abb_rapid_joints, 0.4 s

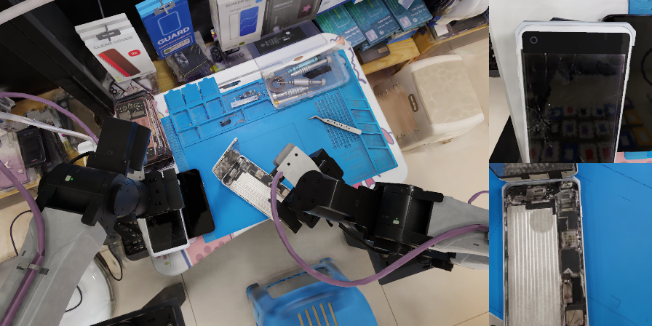R joints 56 71 36 -22 9 21, 189 -77 105, 43 36 -83, 55 -83 -7, 90. L joints -29 90 65 -65 0 -27, 236 182 124, 1 0 -100, -3 -100 0, 90. Camera 156 23 745, 15 -5 -99, -30 -95 0
T_ROB_R: MoveAbsJ [56.2,71.3,35.7,-21.6,9.4,21.4], vmax, fine, tool0;
T_ROB_R: g_MoveTo 89.6;
T_ROB_L: MoveAbsJ [-28.7,89.6,65.1,-64.8,-0.2,-27.4], vmax, fine, tool0;
T_ROB_L: g_MoveTo 89.6;

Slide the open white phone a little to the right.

T_ROB_R: MoveAbsJ [60.7,77.6,34.3,-10.2,11.4,23.1], vmax, fine, tool0;
T_ROB_L: MoveAbsJ [-28.8,89.6,64.9,-65.2,-0.2,-27.5], vmax, fine, tool0;
